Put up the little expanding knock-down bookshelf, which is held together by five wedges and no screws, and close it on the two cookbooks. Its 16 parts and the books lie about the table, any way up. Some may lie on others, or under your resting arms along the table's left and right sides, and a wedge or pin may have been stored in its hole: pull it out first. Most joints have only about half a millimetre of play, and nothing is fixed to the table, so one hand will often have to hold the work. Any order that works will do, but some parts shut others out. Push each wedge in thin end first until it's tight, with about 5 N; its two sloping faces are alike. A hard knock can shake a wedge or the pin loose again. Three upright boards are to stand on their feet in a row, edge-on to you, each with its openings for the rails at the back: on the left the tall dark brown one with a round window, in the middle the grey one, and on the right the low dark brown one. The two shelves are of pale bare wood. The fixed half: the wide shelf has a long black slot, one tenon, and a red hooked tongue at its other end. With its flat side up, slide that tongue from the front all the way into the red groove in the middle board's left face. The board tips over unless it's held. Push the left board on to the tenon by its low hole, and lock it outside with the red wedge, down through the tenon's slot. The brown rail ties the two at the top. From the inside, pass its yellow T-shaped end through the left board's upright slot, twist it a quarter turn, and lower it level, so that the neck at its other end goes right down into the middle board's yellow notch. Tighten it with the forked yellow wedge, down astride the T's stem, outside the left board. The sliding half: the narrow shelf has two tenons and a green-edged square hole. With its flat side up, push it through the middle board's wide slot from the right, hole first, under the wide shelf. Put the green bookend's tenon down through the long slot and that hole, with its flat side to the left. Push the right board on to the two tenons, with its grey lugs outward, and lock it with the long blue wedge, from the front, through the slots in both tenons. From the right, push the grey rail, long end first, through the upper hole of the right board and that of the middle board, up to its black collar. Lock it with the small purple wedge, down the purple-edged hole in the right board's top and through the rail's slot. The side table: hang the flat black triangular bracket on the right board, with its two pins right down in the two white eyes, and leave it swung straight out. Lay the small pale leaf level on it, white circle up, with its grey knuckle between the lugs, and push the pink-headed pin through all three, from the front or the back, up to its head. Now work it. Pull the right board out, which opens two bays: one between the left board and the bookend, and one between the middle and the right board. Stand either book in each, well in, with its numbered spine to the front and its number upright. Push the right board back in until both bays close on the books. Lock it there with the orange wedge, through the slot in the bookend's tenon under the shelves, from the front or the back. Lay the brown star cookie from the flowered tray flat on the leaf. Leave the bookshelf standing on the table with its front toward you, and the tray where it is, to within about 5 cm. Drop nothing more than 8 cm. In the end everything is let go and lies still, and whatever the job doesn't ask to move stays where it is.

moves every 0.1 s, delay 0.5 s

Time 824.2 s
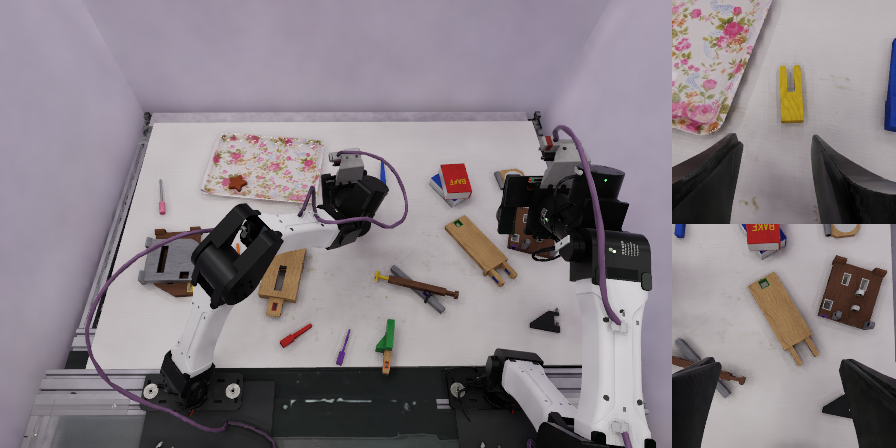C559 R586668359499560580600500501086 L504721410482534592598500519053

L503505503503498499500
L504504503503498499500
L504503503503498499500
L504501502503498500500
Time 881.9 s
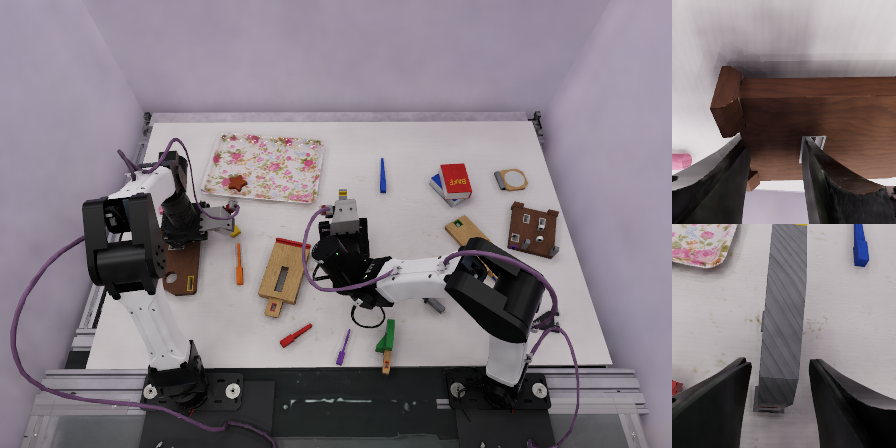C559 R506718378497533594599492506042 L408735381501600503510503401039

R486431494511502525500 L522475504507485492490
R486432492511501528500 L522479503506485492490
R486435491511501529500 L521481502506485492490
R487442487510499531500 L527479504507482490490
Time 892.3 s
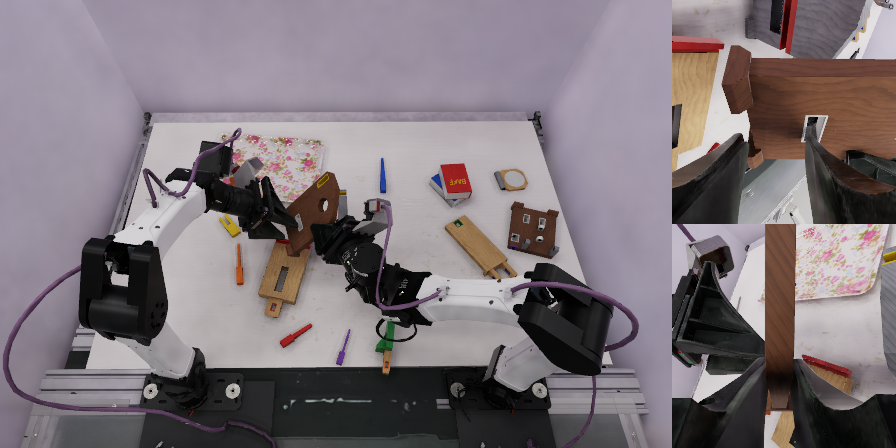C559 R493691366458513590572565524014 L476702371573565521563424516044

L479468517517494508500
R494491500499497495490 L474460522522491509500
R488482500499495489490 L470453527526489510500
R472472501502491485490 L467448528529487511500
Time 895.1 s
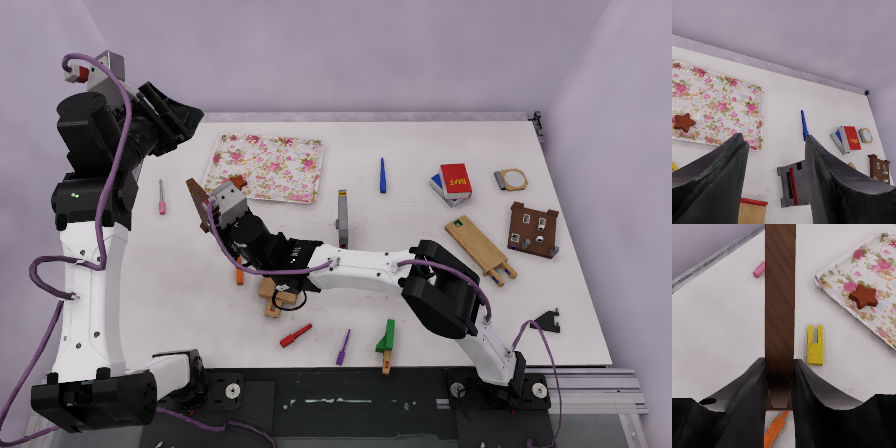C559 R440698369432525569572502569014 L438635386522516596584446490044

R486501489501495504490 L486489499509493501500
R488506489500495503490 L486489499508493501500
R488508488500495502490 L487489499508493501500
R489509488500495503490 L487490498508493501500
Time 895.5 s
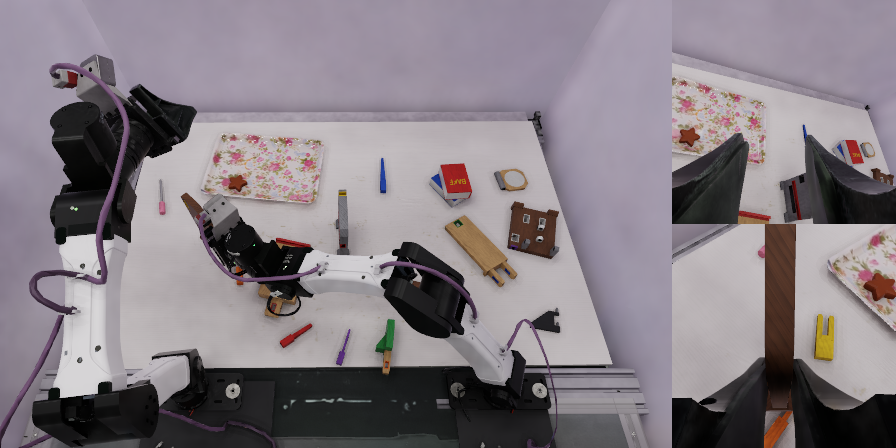C559 R437705368431527567569498572014 L436634384518510598584447490044

R489507488500496502490 L488489498508494501500
R490506488500496502490 L488487499507494500500
R491505488500495502490 L489484500507494500500
R491504488500495502490 L489485501506494500500
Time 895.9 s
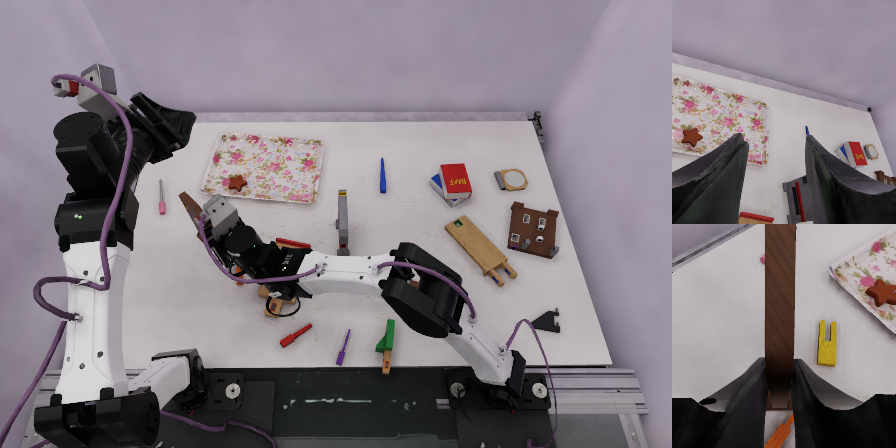C559 R436706369430525567569499572014 L436635384517508598584447490044

R491503489500496502490 L489486500506495501500
R492504488500496502490 L490486500506495501500
R493505489500496501490 L491487500505496501500
R495504492499497500490 L494490499504497501500
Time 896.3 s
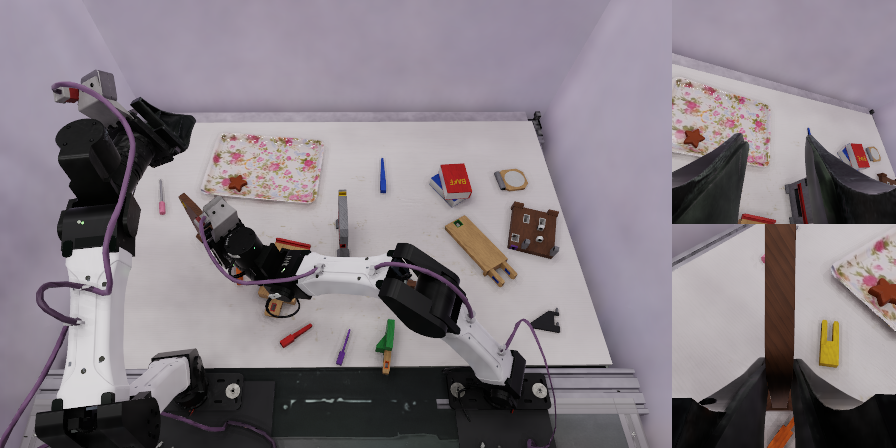C559 R436707368430525567569499573014 L435636383516507598585448490044

R497502496 L497494500502498500500
L498496500
R500498501
R500498502
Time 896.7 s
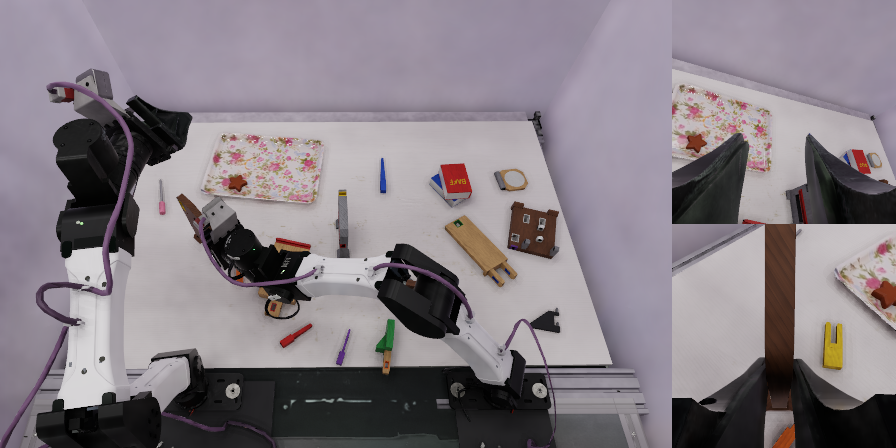C559 R435707367429524566568499573014 L434635384514505599585448491044

R500498502
R500498502
R500498501
R500498501
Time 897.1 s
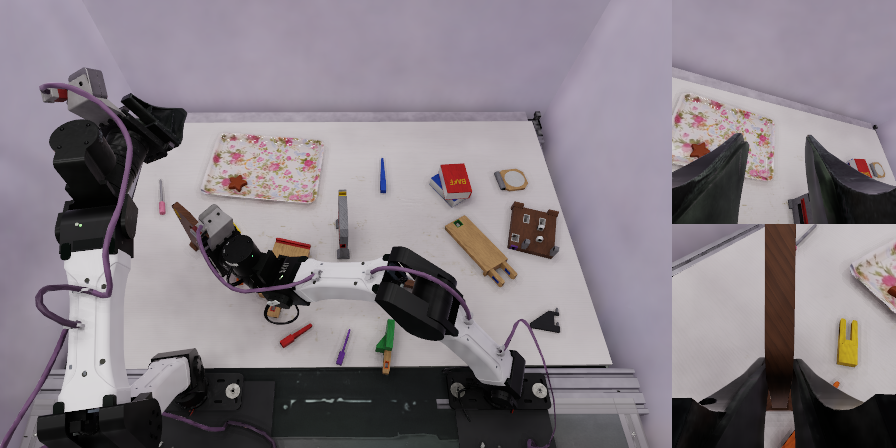C559 R433708364427524564566500575014 L432633384511502599585449491044

R500498501
R500498501
R500498501
R500497501
R499496501 L500503500
R499496501 L500503500
R499496501 L500502500
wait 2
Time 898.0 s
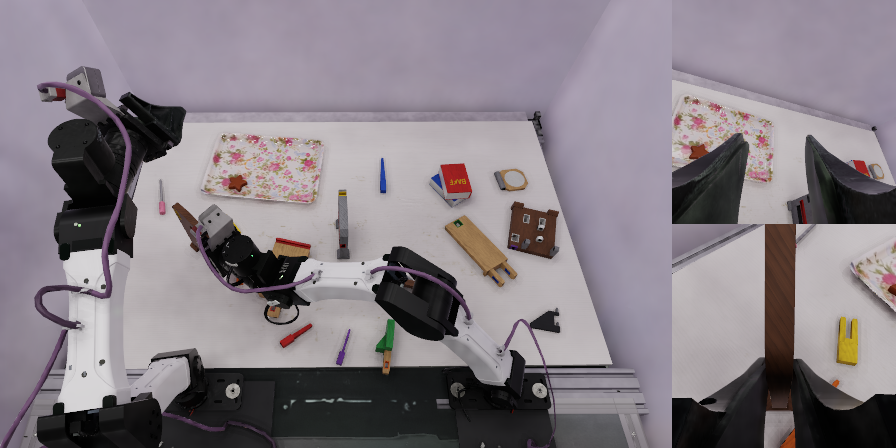C559 R433709364427525564566499575014 L432632383511501599585449491044

hold
hold
R500504501500500501490
R500508501
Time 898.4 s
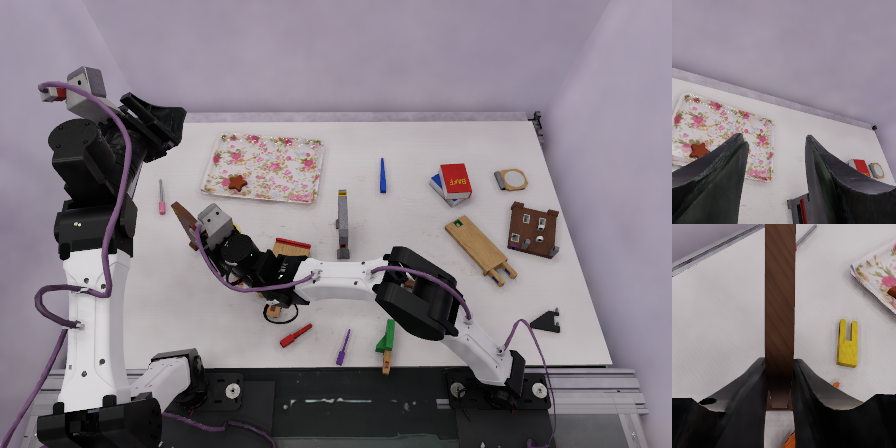C559 R433708364427525564566500575014 L432632384511502599585448491044

R500510502
R500513502501501502490
R501512502
R502512502
R503514501
R504515500500500500490
R505517500
R506517500
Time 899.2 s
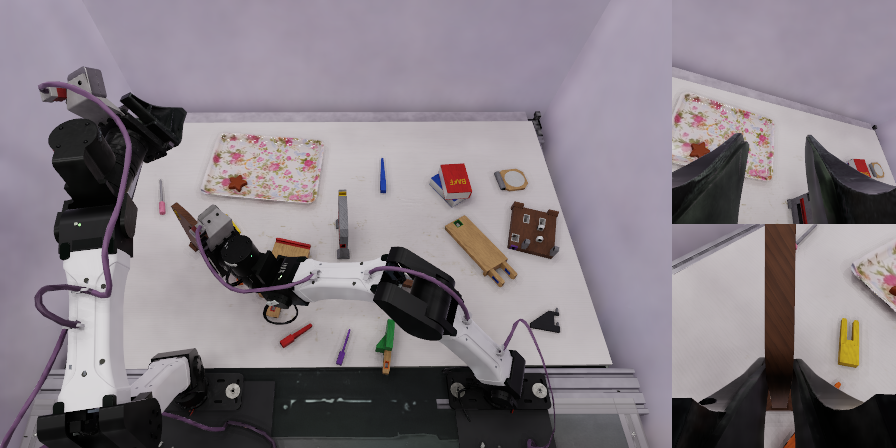C559 R432710365427524564566500575014 L432632383511502599585448492044

R505515500
R505514500
R505514500
R505513500
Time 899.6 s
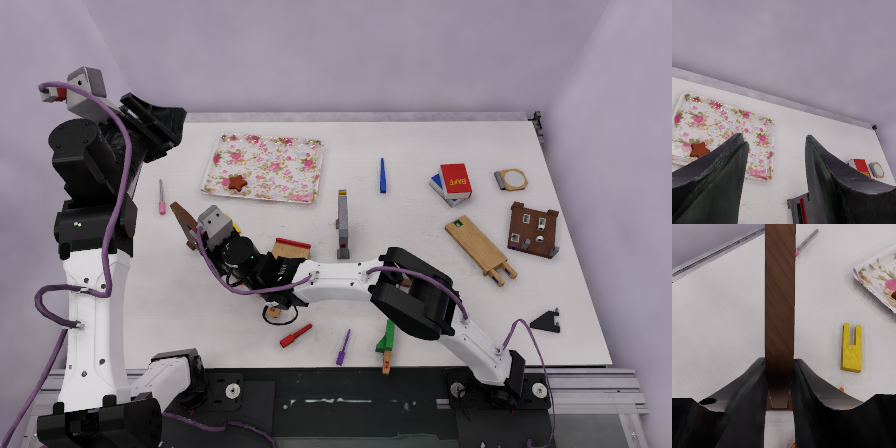C559 R432709365426522564566501575014 L432632383511502599585448492044

R503508501
R501503501
R500497502
R500497501
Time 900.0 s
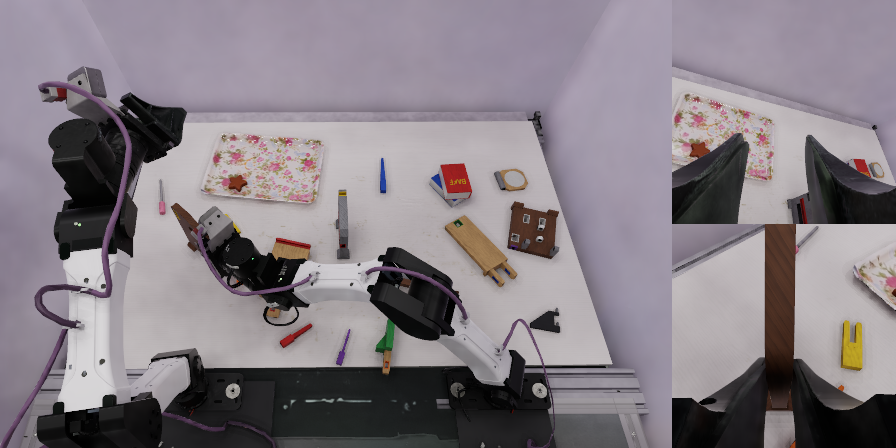C559 R432711365426522564566500575014 L432632384511502599585448492044

R500498501
hold
hold
hold
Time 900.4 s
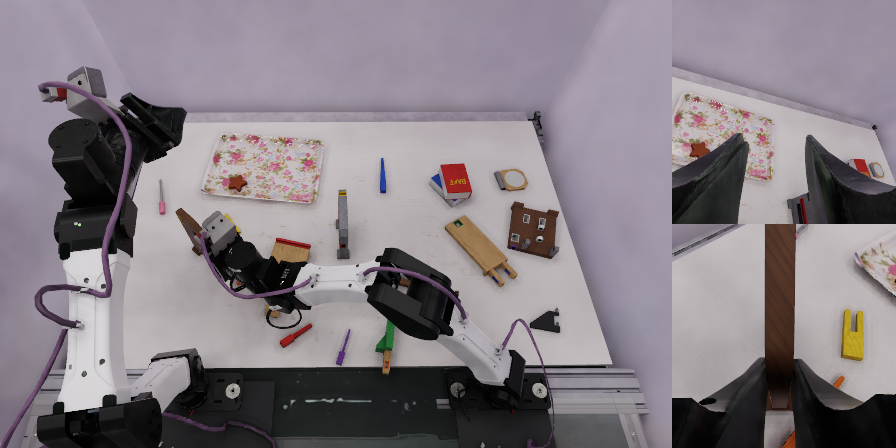C559 R433714365427524564566500575014 L432632384511502599585448492044

R500499500500500500525 L500500500500500500509
R500499500500500500525 L500500500500500500509
R503496497500501500523 L501500500500500500507
R507497495
R512495491
R516492487
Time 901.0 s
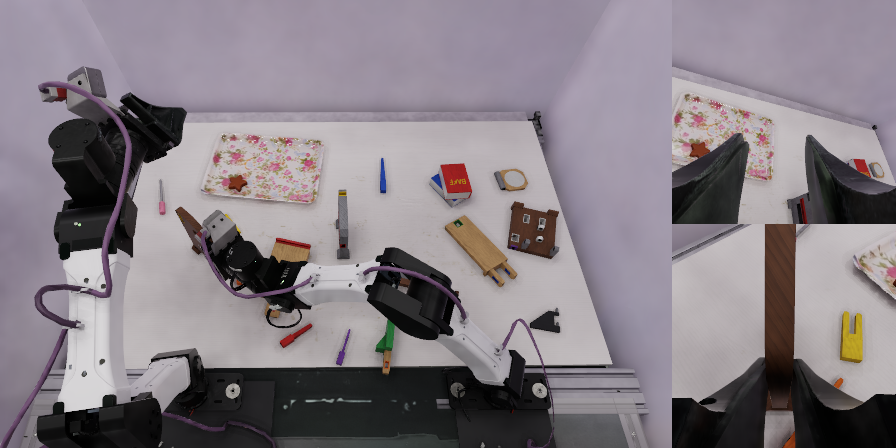C559 R433714365427523564566500575014 L432632384511502599585448492045

R520481481
R521468477
R529465475499501500500
R535468474498502497500
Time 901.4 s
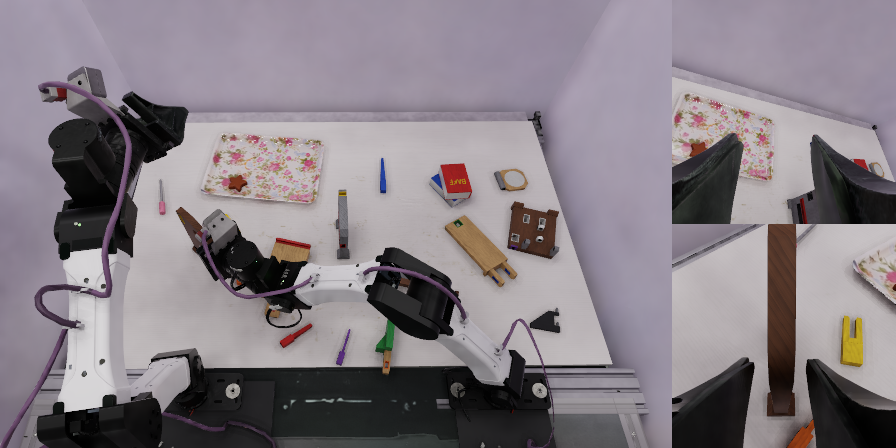C559 R434714365427522564566500575037 L432632384511502599585448492052

R531478478498502496500
R536485490496504492500
R540492500494505489500
R544498504492506486500
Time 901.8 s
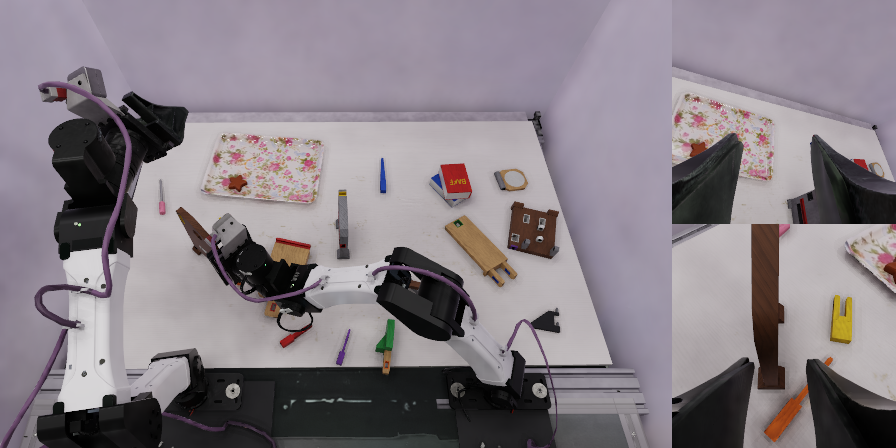C559 R440713362427525564566499575037 L432632384511502599585448492052

R548494511492507486500 L507502501496499499500
R549491517492507487500 L513504502492498498500
R545494515492507488500 L517505502489498497500
R544495512491506488500 L521515500489498498500
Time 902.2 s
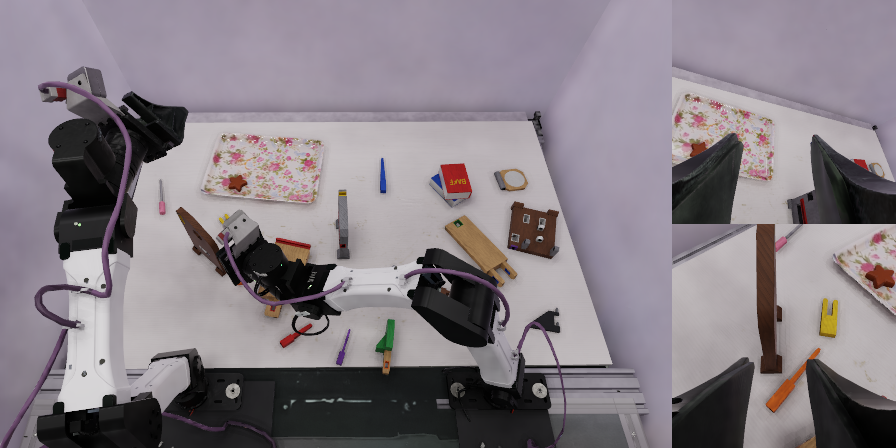C559 R447702358427524564566500575037 L432632384511502599585448492052

R542495509491505488500 L524527498488498498500
R540491508491504489500 L528535496488499499500
R540485508491505491500 L527542495488500500500
R539480507491505493500 L524548493488499501500
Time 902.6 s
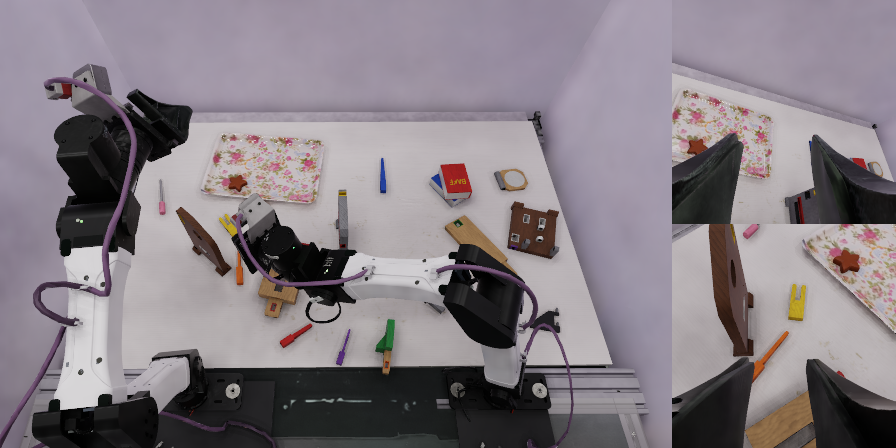C559 R458697363434531568571498570037 L435632384511505599585448493052

R540478505491505493500 L523550491488499502500
R531484500493503494500 L515537492491499502500
R533485499493503494500 L514533490493499502500
R535487498492504494500 L514535488493499503500
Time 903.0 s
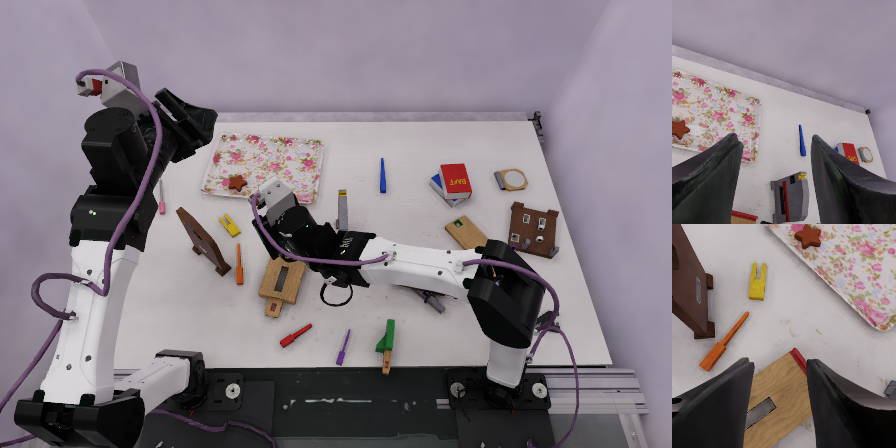C559 R469696369442541570575496566037 L445636384514513598584446495052

R540485499491505493500 L519543484491500504500
R533484499493504495500 L516535487493500503500
R535482496493504496500 L512536487493499504500
R537484493492504495500 L511538485493498505500
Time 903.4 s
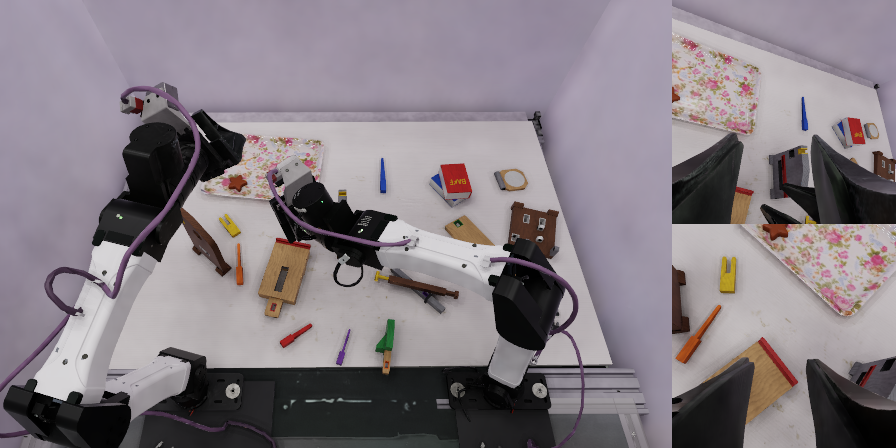C559 R480690373447547571579496561037 L454648382516523596585447498052

R543484493490505494500 L514543481493499506500
R536485494492504495500 L512535484494500505500
R538486491492505495500 L508537484495499506500
R540488487491504495500 L507537483495499507500
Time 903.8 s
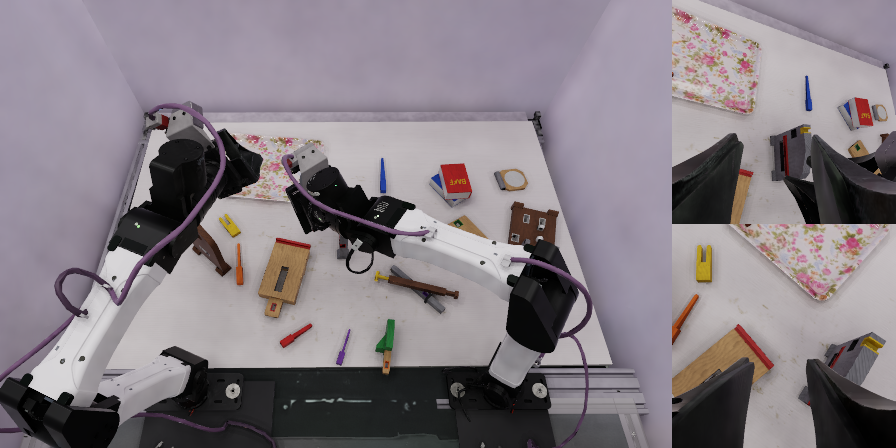C559 R488687376452552571581496558037 L461656378519529594586449499052

R545488486489505494500 L509544478495500508500
R538488488491504496500 L507534483496500506500
R539487485491505496500 L504534483497499507500
R541490481490505496500 L503534481498499508500
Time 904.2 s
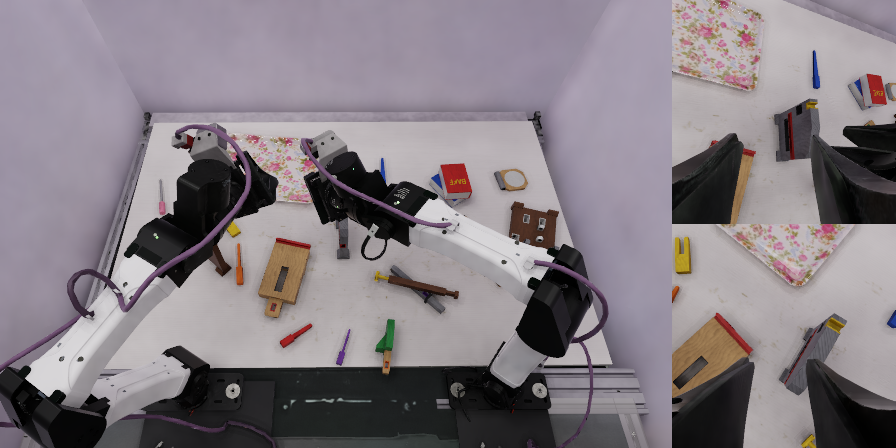C559 R497682377457556571584496554037 L467665373520535592588453499052

R547489479489506495500 L505541476498500509500
R540490481491505496500 L503533482499500507500
R540489481492505497500 L499532484500499508500
R539491479492505498500 L499532483502499509500
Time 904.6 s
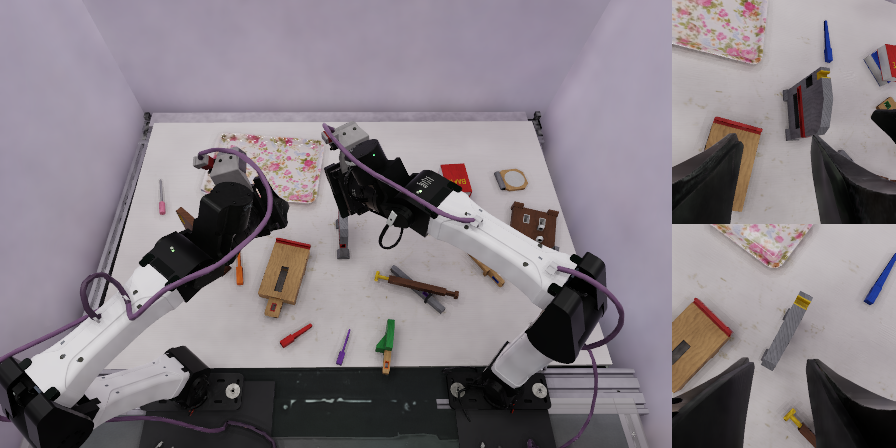C559 R507679377463561570587497550037 L471675367520541589591459498052

R544492480492507498500 L500539477502500510500
R536494482493506498500 L499531482502500508500
R529506480493504498500 L496531485503500508500
R524519479493503497500 L496531485505500508500
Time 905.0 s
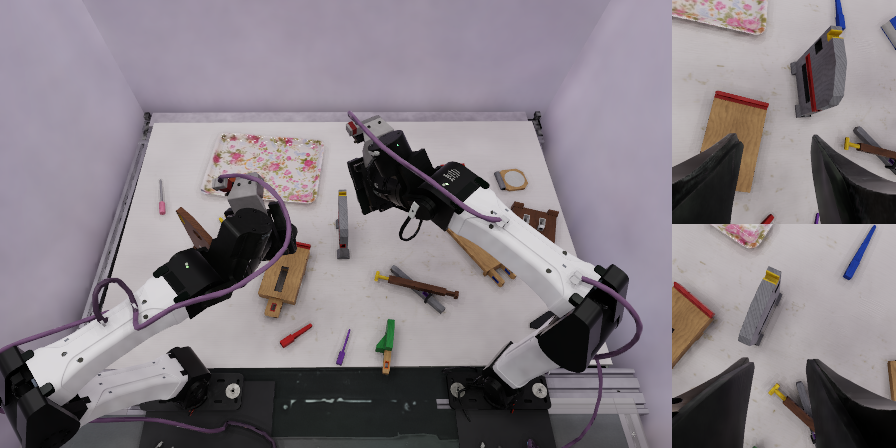C559 R518675375468565568589497545037 L475685360520545587594466495052

R526530479492503497500 L497539480506502510500
R521527483492503497500 L498544479505505512500
R512516489495502498500 L495542484505504511500
R504506492496501499500 L494537489505504509500
